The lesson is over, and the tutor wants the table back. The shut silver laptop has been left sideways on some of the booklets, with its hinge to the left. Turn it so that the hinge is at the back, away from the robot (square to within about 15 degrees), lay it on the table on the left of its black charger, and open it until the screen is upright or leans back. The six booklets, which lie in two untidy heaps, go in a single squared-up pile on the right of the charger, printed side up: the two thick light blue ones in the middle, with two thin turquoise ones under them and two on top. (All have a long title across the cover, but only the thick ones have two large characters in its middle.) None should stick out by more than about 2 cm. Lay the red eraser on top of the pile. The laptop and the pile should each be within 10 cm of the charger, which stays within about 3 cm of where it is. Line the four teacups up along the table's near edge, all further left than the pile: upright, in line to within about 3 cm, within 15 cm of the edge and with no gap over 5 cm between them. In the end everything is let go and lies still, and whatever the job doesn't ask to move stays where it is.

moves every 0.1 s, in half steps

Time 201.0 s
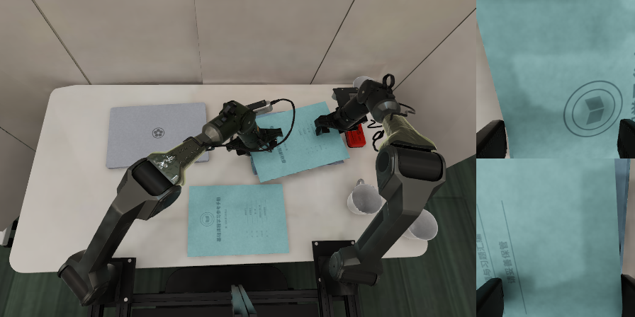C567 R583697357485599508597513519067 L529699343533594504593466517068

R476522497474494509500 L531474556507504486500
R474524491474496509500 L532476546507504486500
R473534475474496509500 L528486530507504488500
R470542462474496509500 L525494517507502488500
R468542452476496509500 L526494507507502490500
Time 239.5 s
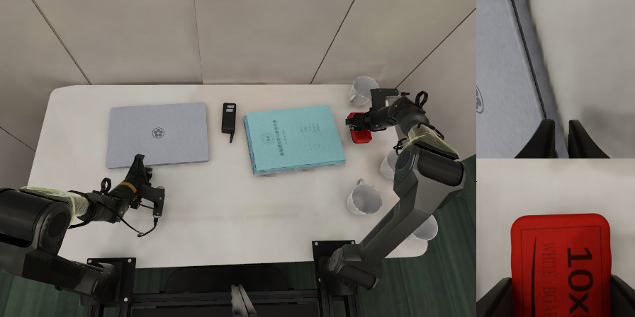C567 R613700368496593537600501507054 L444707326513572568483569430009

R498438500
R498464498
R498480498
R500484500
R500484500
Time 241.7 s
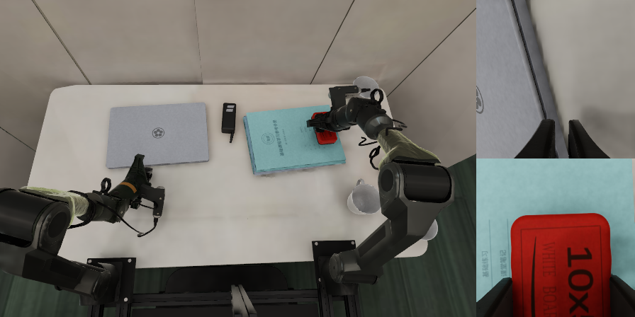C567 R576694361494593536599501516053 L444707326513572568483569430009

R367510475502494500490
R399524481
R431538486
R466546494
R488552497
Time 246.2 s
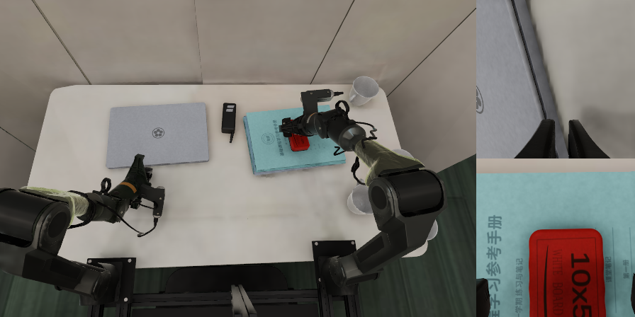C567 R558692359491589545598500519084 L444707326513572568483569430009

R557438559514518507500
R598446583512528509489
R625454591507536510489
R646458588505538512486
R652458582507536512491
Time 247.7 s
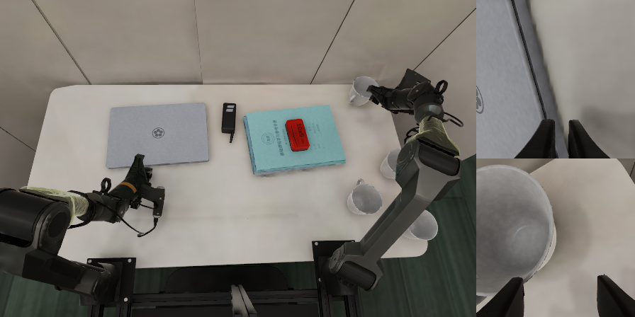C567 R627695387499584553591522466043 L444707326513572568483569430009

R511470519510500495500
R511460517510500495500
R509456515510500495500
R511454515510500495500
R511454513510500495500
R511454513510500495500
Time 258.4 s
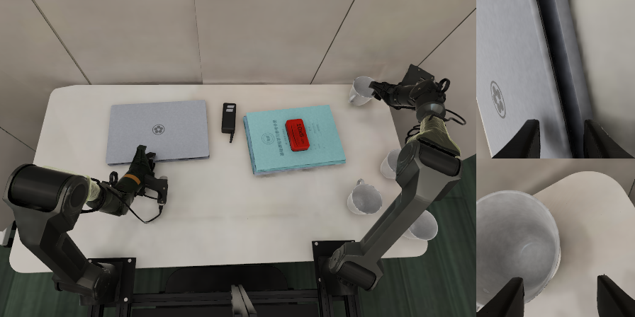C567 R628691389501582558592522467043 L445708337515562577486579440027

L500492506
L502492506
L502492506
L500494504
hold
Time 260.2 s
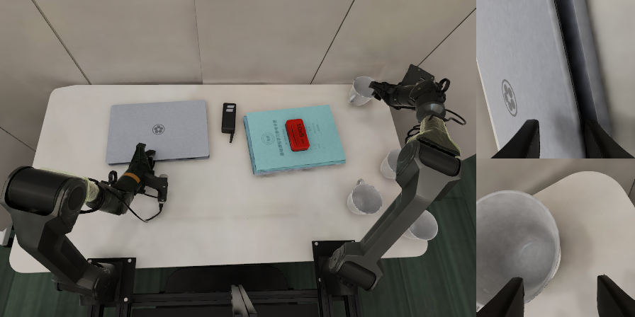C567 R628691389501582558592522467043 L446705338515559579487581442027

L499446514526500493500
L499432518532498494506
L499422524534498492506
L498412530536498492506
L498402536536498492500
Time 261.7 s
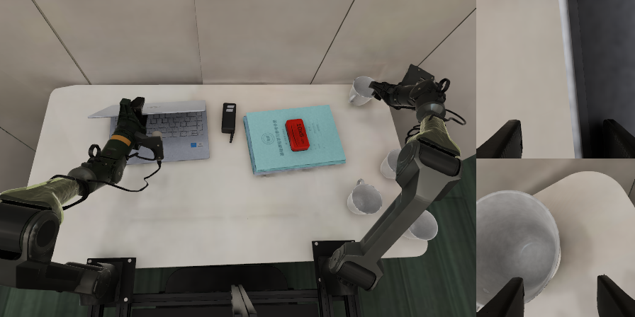C567 R628691389501582558592522467043 L444668362513530595495596471049

L488424583520494497505
L487432585520494497505
L487442585518494499500
L487452585516494499500
L487460587514496499500
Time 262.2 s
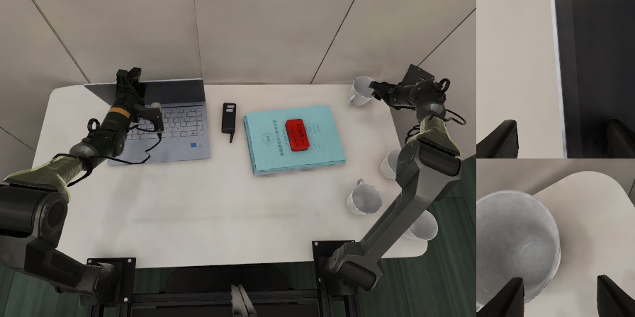C567 R628691389501582558592522467043 L442659378510522597496598479054

L487466587514496499500
L487472587512496499500
L487478585512496499500
L488488579510496499500
L488498573506496498500
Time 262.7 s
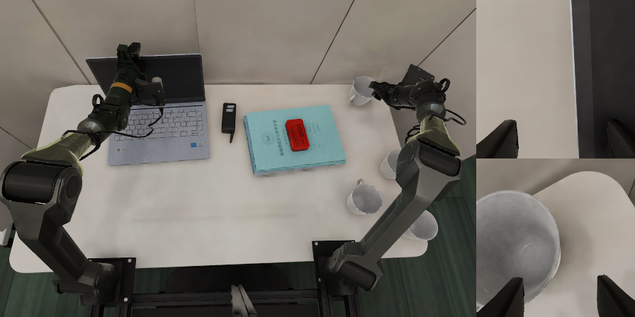C567 R628691389501582558592522467043 L441654395508515599497599486054

L489508559
L487514547502498500500
L488516533
L491516524
L491516516
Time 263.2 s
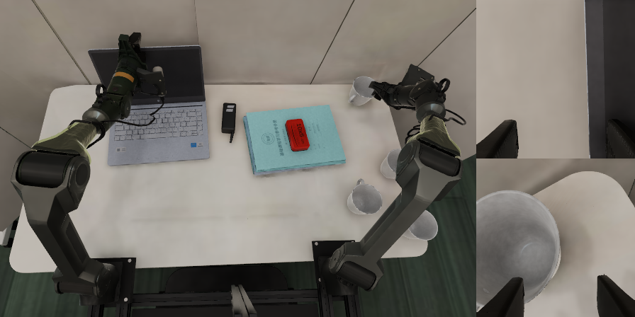C567 R628691389501582558592522467043 L440654403507512599497599488054

L491516510
L492516506
L494516506
L492516506
L492516506
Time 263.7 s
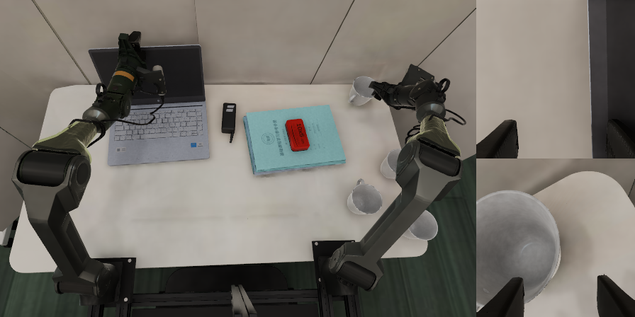C567 R628691389501582558592522467043 L440654404507512599497599488054

L494516504
L494514502
L494514500
L498510500
L500508498
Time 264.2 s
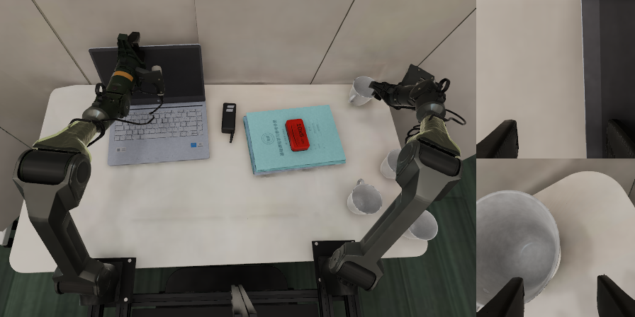C567 R628691389501582558592522467043 L439655404507512599498599488054

L502506498
L502504498
L502504498
L502504498
L502504498
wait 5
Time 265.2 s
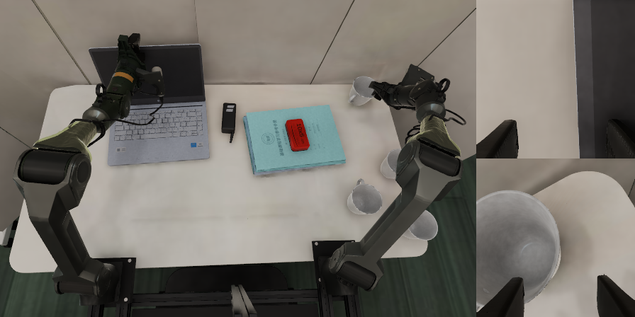C567 R628691389501582558592522467043 L439657404506513599498599487054

L502496500
L502496500
R501506510 L501494486
R503514518502500498500 L497494474
R504528534 L491486443502498500500
R506544544502502498500 L486470419
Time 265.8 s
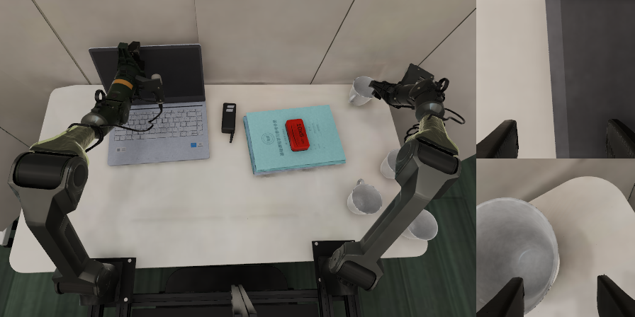C567 R628692391501581558592522467043 L438660400506517598497599483054

R506550546502502498493 L446458417502488500500
R502550544502502498493 L406456425498480500500
R500538534502500498495 L361460433492470500500
R501526528 L337470433486464499500
R501514518502500496465 L334478425482462497500
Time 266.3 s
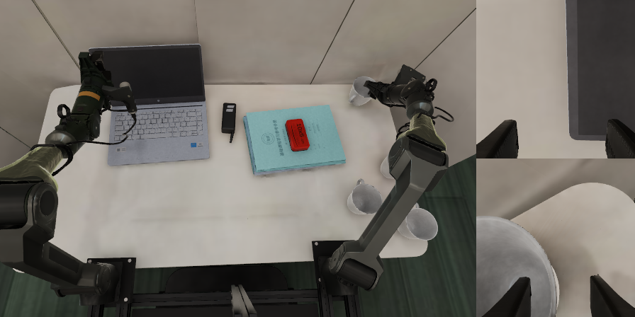C567 R629700398501581559591523467027 L415653383490522597501598478054

R499510512502500498466 L336482415480462497500
R501494510504500496482 L345486402480460495500
R503482510504500496492 L354488392480460493500
R501454510504500496492 L366492379480460493500
R502426508502500498492 L373494369480460491500
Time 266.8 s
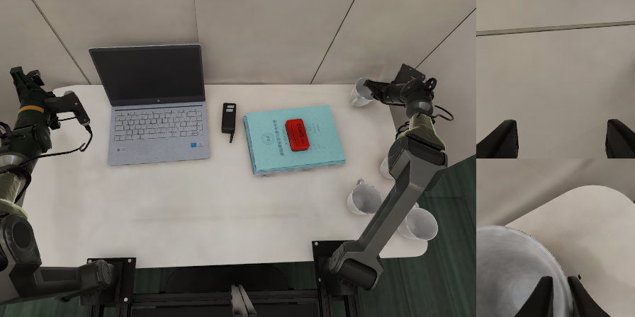C567 R629699398501581558592522467009 L382651361464536586513593466054

R492398504 L385496358480460491500
R482376499504500498492 L396498350481458489500
R439386475504494498492 L412502341481458487500
R396406452504488498492 L425506336481456487500
R365428437504482498492 L443510329481456485500
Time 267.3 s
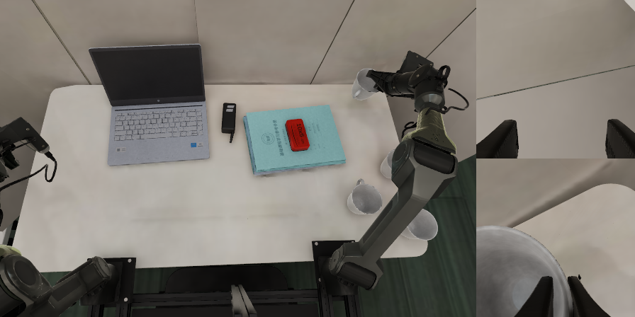C567 R622682393500583556593521469009 L363651332445549568530587462054

R355442434506480498492 L453514323483454483500
R357448434510478499492 L473516324483454481500
R357452434510476499492 L489518329485456481500
R355462434510474499492 L503516368489466483500
R353472434510472499492 L507514404491476487500
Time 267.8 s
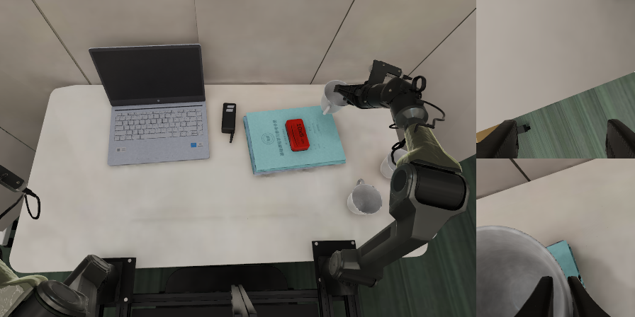C567 R588674373489583555597521488008 L356655295434563540553577466054

R351480434510470501492 L507506450496488494500
R351482434510468501492 L507502478498496496500
R349482434508466500492 L504498492
R349482434508466500492 L504496496
R349484434508464500492 L502496498
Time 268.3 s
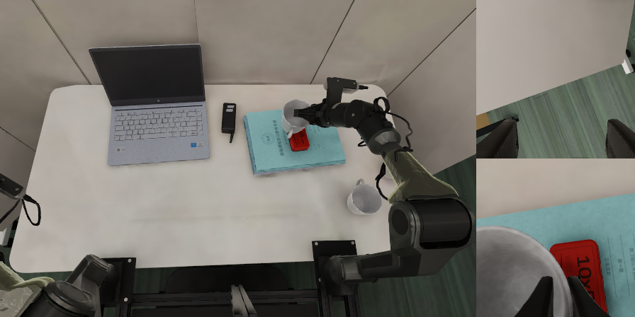C567 R557673356474582550597522513008 L357656291434566537557575466054

R351486434508462502492 L502494498
R351492436508462502492 L502494498
R351498436508462502492 L500496500
R349508436508462502492 L500496500
R351516436508462502492
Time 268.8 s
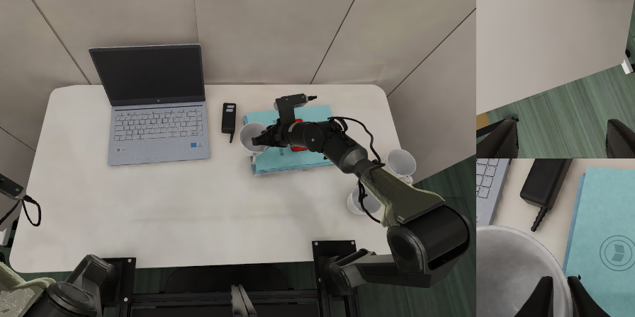C567 R530674341462582542589522539008 L357656290434566537557575466054

R351526436506462504492
R349536436504462504492
R349538434504464502492
R345532432504464504492
R341518433504466506492
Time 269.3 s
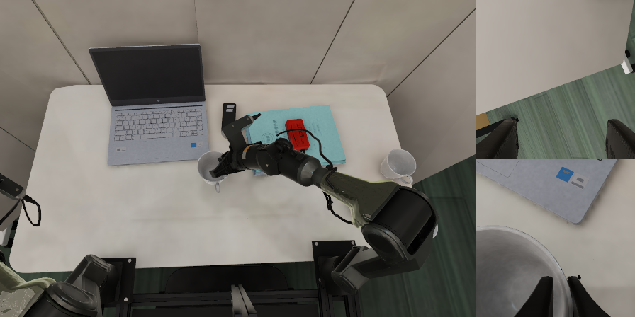C567 R498684323451583528573522565008 L357656290434566537557575466054

R339508435506468506492
R337504433506470506492
R338504429506470506492
R340504427504472506492
R342502421502474504492
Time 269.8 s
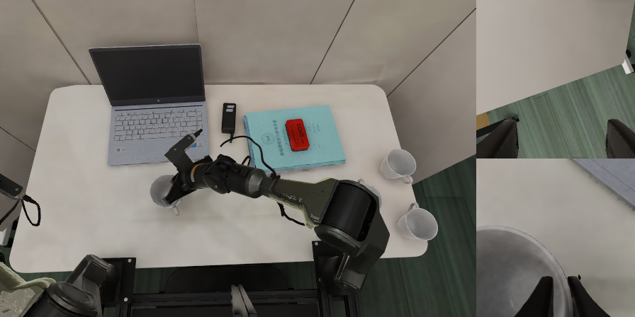C567 R466687308444581517555521580008 L357655290434566537556575466054

R344502418502476504492
R344500416502476504492
R350502418502478502492
R354504420502480502492
R399516443500486502492
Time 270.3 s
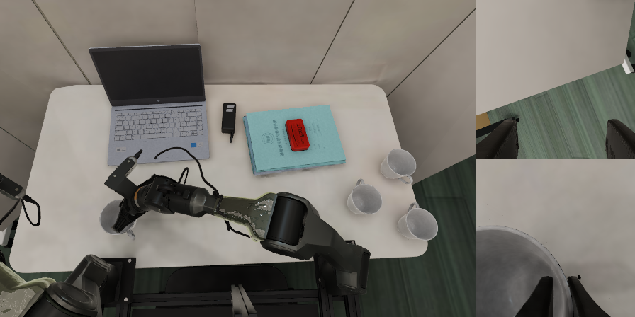C567 R436690292442581507541521589008 L357655290434566537556575466054

R440526465500492502492
R471528486
R482524497
R484514501502500506492
R484506503502500508492
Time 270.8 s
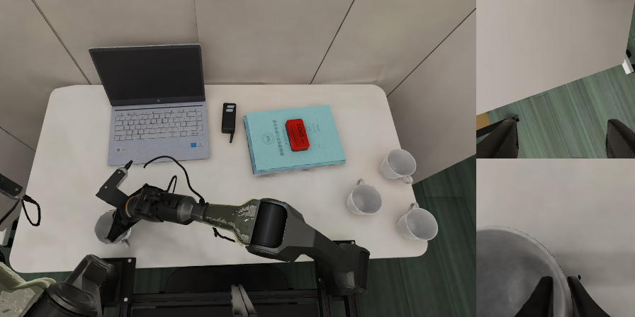C567 R433697288445583505539521590008 L357655290434566537556575466054

R486504503502500508492
R486504501502500508492
R486502501502502508492
R486500501502502508492
R488498501502502506492
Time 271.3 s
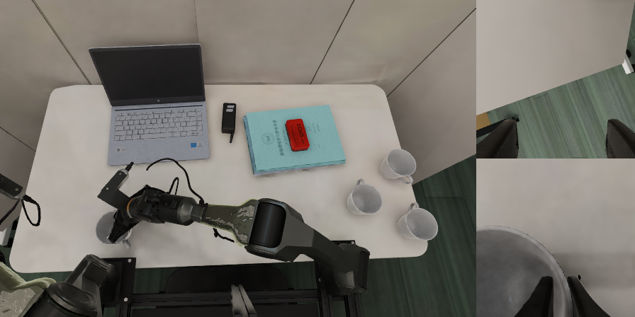C567 R432700288444582505539521590008 L357655290434566537556575466054

R488494501502500506492
R488494501502502506492
R488494503502502506492
R488494503502502506492
R492496504
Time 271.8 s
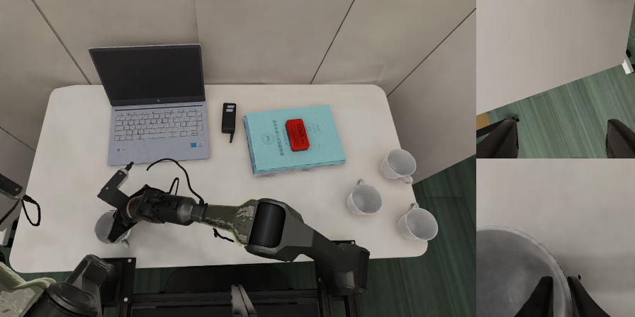C567 R431700289442582506539521590008 L357655290434566537556575466054

R494496502
R496496500
hold
hold
hold
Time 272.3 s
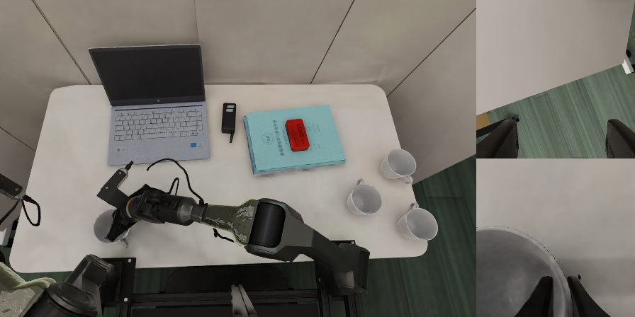C567 R431699289442581507539521590008 L357655290434566537556575466054

R498498498500498500526
R498498498500498500527
R500500498500498500518
hold
R502504498
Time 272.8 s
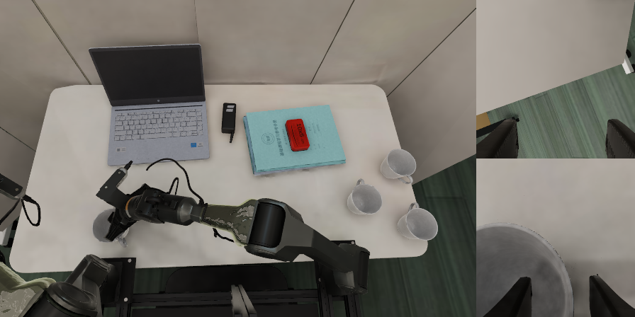C567 R430699289441580507539521590034 L357655290434566537556575466054

R502504498
R504504498
R502492500500500500500
R500478502500500502500
R514448499
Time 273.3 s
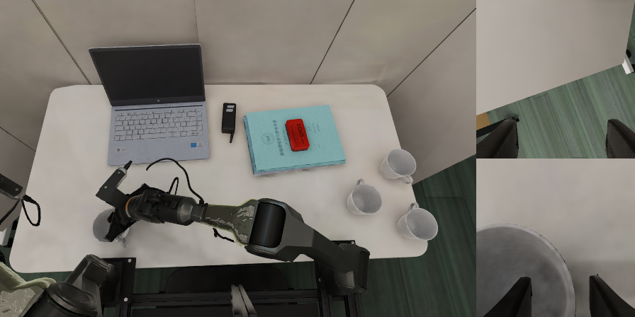C567 R430697289440580507538521590034 L357655290434566537556575466054

R528420497
R542404496498500496500
R548406497498500494500
R576444510496508492500
R601478523496516494500
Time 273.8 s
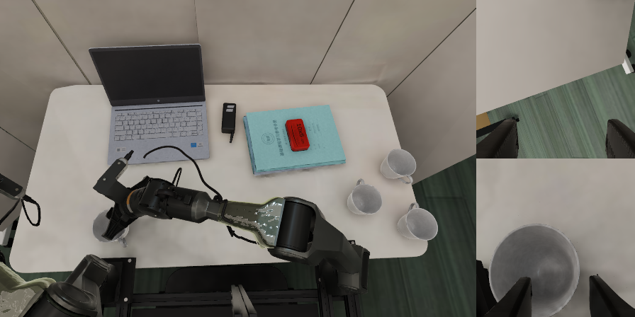C567 R439679288440580506539522590034 L357655290434566537556575466054

R642500544494526494500
R665502561494534496500
R677496567494536498500
R679492568496538500500
R681494566496536500500
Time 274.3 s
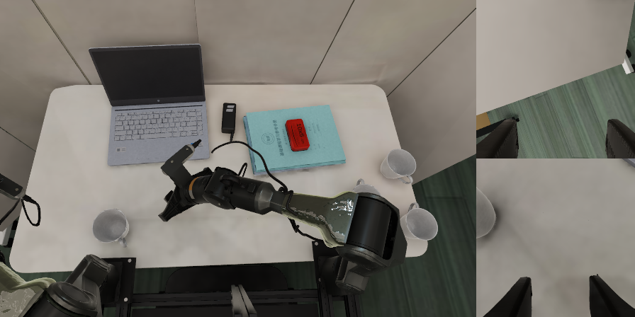C567 R474678299446582516559524577034 L357655290434566537556575466054

R681496564494538500500
R681500562494536498505
R681500558494534498505
R683500556494534498500
R686502552492534496500
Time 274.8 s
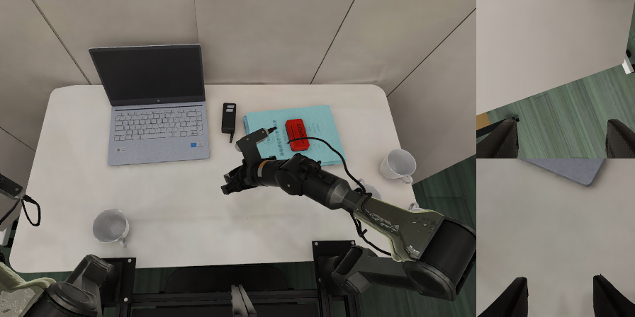C567 R512675313451583528577526558038 L357655290434566537556575466054

R686506544490532495500
R684508536490532495500
R683508528490530495500
R683508522488532495500
R684508514488532497500
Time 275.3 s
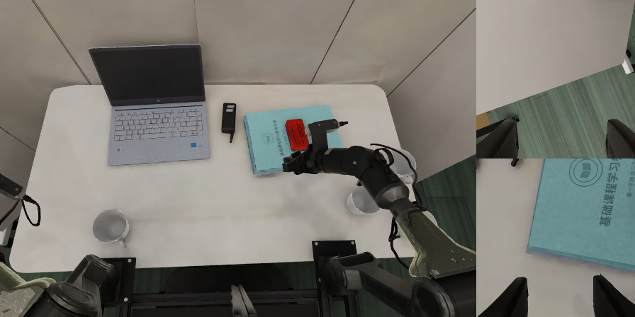C567 R551675323462585537590526534038 L357655290434566537556575466054

R682508506486532497500
R680504500488532497500
R680502500488532499500
R681506494488532501500
R681508490488532501500
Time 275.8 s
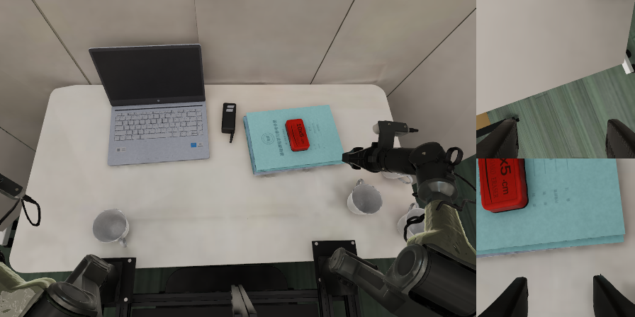C567 R591674325475588541597524507038 L357655290434566537556575466054

R681506486488534501500
R681506484488534501500
R681508480486534501500
R681510478486534501500
R659522478486532503500
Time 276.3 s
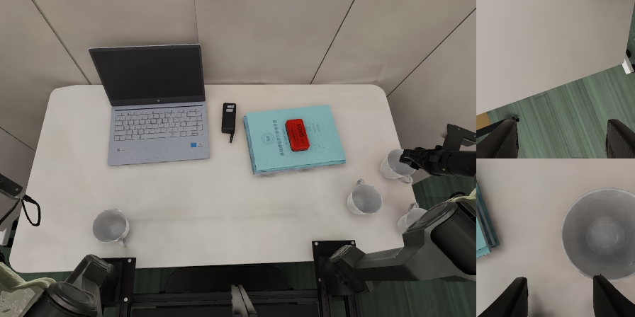C567 R627674324487590542596522483038 L357655290434566537556575466054

R639534481488530503500
R583556488490520505500
R536574494494510506500
R508566496496504506500
R502554498
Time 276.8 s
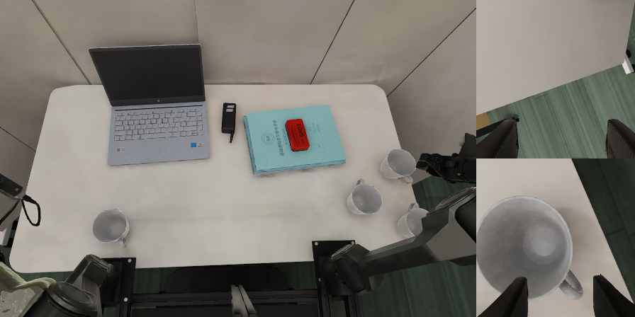C567 R644684323491592538593522470038 L357655290434566537556575466054

R498534498
R496522496
R494516496
R494514496
R494514496
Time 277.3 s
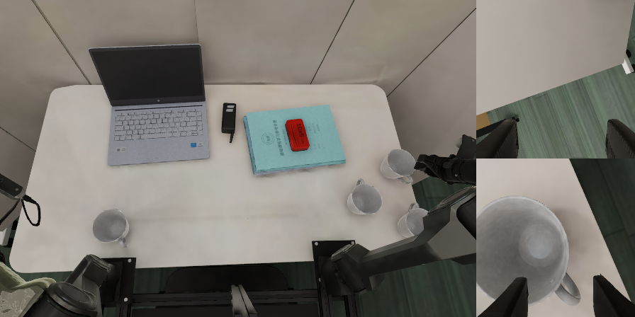C567 R645685323491592539593521470038 L357655290434566537556575466054

R494514496
R494512496
R496508496
R500504498
hold
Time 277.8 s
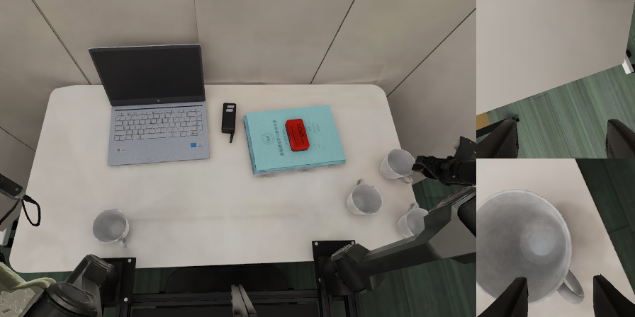C567 R644687323489592538592523469038 L357655290434566537556575466054

hold
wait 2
R504508506
R509518513502500498500
R513534521
R514544529502502496500
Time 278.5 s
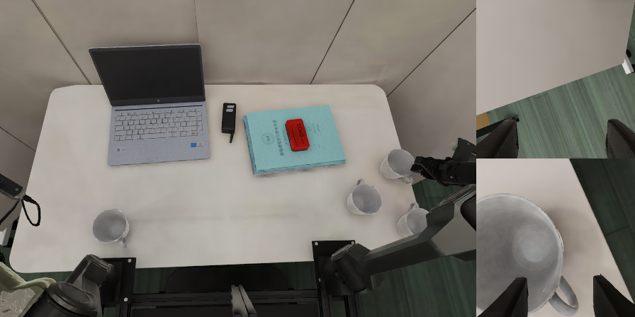C567 R645691324490592538592523468038 L357655290434566537556575466054

R506548530
R500548530
R495538522500498500496
R493528516
R493514510500498500464
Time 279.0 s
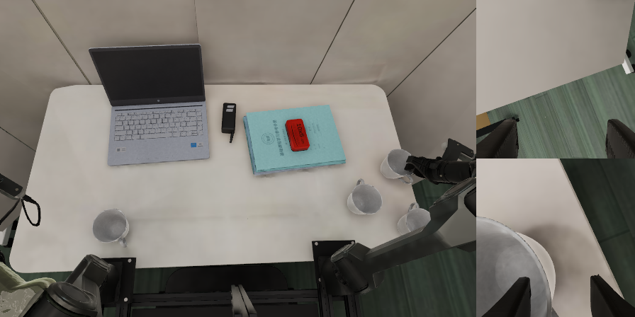C567 R646700328491592538592523467027 L357655290434566537556575466054

R496506508500500500465
R496502506500500500481
R498502504500500498495
R498504502500500498495
R498502502500500498495
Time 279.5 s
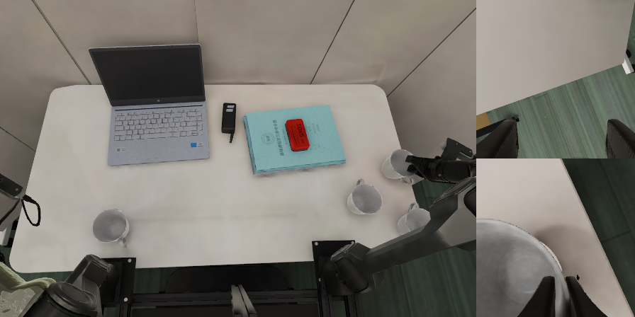C567 R646700328490592539592523468006 L357655290434566537556575466054

R502488504502500496495
R504476506504498492495
R504446504502498494495
R502418504502500498495
R498386502500500500495
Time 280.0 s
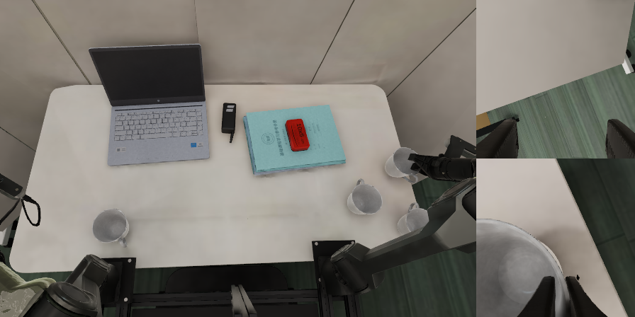C567 R647694329493592539592521468006 L357655290434566537556575466054

R490370499
R447380489500492502495
R407398479500484502495
R363422471500476502495
R340440463498470504495
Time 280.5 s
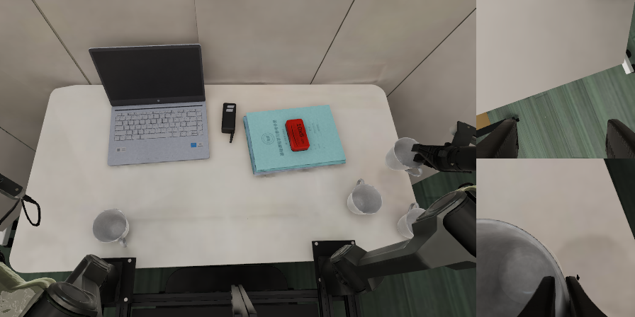C567 R632675326489592538595521476006 L357655290434566537556575466054

R328454461498464502495
R328462461500460502495
R328474463500454502495
R328484465500448502495
R330502465500442500495
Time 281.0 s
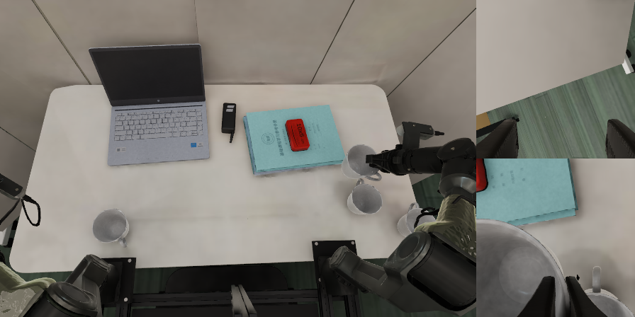C567 R597671320476592532597523507006 L357655290434566537556575466054

R332516465500440500495
R338534467500438500495
R345546474502436498495
R349550478504436498495
R347550480506436500495
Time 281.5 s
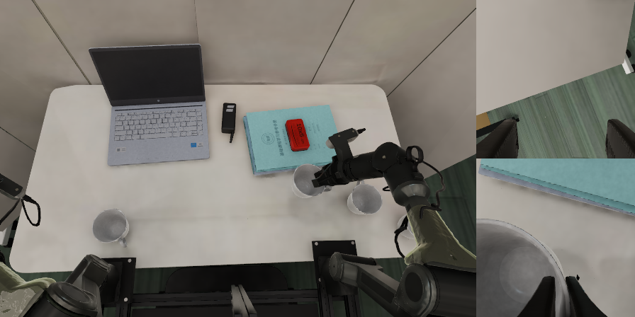C567 R563680313465592516583523551006 L357655290434566537556575466054

R343540480504440502495
R339530477502442502495
R335516473502446502495
R331504473500448502495
R329494475502452504495
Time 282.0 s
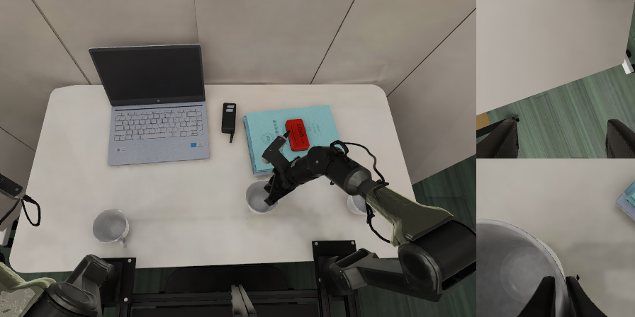C567 R530688306461592499553523582006 L357655290434566537556575466054

R327490475502456502495
R329488471502462502495
R332488467502466502495
R332488465502470502495
R334488461500472502495
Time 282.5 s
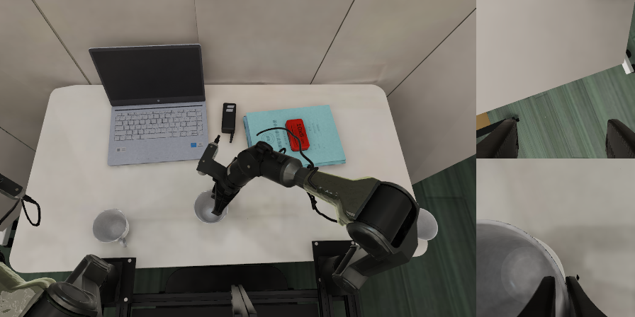C567 R494688301462592490528522594006 L357655290434566537556575466054

R334488459500474500495
R336490455498476500495
R342494456498480500495
R348498456498484500495
R396508468500490498495
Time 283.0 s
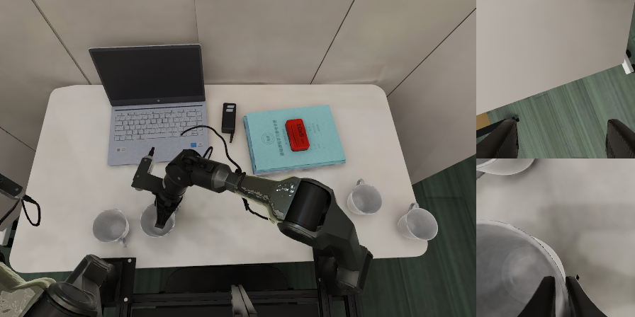C567 R462691293464592483513522597006 L357655290434566537556575466054

R439518481500494498495
R478520495
R492516502
R496506506
R494500508
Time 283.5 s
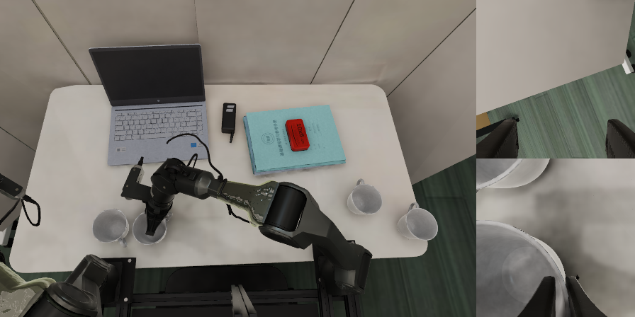C567 R456698289467593481511523597006 L357655290434566537556575466054

R496498508
R496498506
R496496506
R498496506
R498496506
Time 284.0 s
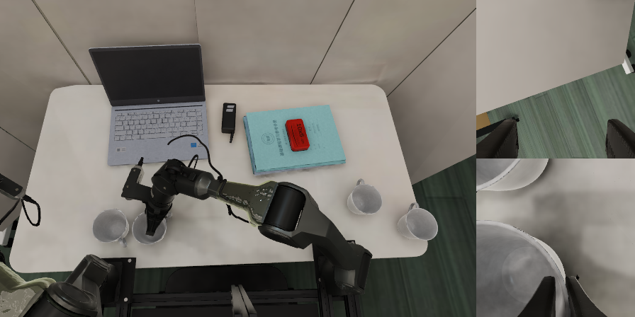C567 R455699289466592482510523597006 L357655290434566537556575466054

R500496504
R500496504
R500496506
R500496506
R500496504
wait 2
R500498502500500502529
R500498502500500502529
R500496502500500500519
R500494500
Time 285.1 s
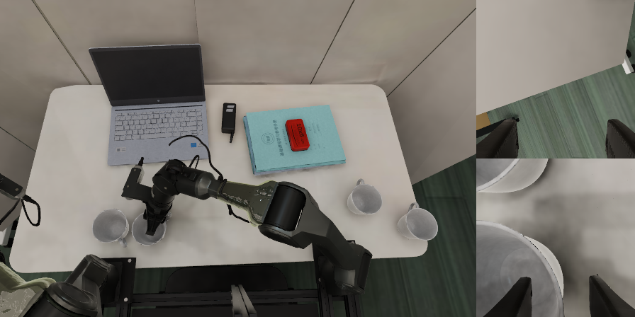C567 R455700290465592482510523597033 L357655290434566537556575466054

R500494500
R500494500
R500496500
R500486500502500502500
R498476502502500504500
